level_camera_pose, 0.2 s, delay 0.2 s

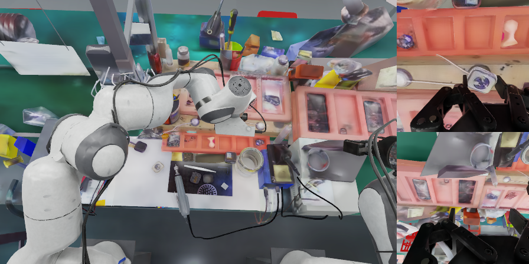R 458 666 254, 5 87 50, -100 3 3, 88. L 136 991 468, 1 99 12, -100 0 8, 50. Camera 1075, 2 92 39, 100 -2 0
R614666314505587550400503503088 L534748367501599512400500508050

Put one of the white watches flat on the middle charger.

L534747367501599513400500508068
